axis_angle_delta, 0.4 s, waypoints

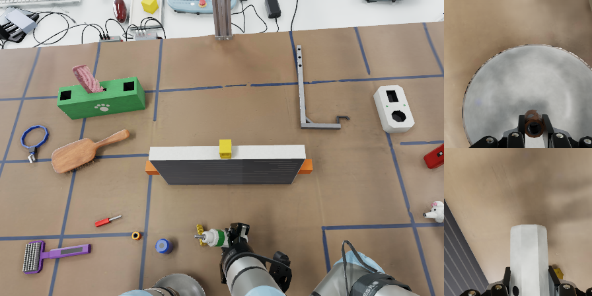R 284 9 79, 46 23 -86, -87 32 -38, 39. L 146 133 64, -1 -2 -100, 33 95 -2, 21. Camera 203 -18 813, 41 4 -91, -2 -100 -6

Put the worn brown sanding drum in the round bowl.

right position: 0.0 0.0 0.0; rotation: 0.21 0.96 0.16 0.1; gripper: 0.0
left position: -0.5 0.2 -3.6; rotation: 0.72 -0.32 -0.62 1.3; gripper: 0.0
